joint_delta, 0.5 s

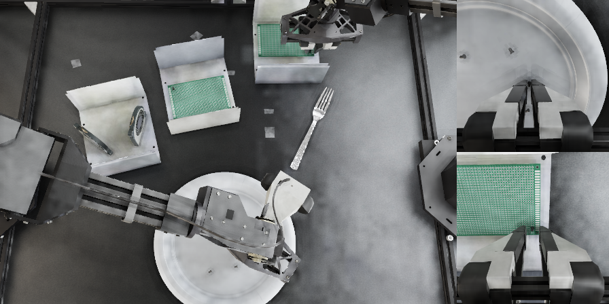R joints -44 20 16 -6 50 49, 300 -171 20, 10 -1 -99, 2 -100 1, 14. L joints -13 41 -17 0 68 -70, -112 -38 15, 1 1 -100, -54 -84 -2, 3. Camera -161 11 788, 29 -1 -96, 0 -100 1

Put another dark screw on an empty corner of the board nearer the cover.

R502464483504552493499 L501481509498508502497
